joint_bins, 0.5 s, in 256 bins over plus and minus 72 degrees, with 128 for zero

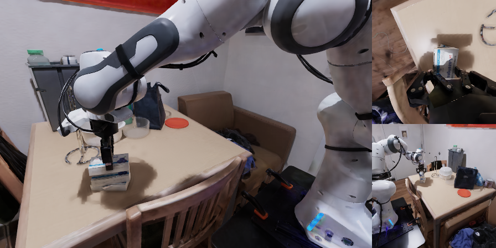R joints 59 38 -24 -93 20 127 138, 529 441 105, -2 3 -100, 93 -36 -3, 60. Camera 12 573 481, 68 -61 -42, -65 -76 6

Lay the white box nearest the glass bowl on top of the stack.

128 128 128 127 128 129 128 174
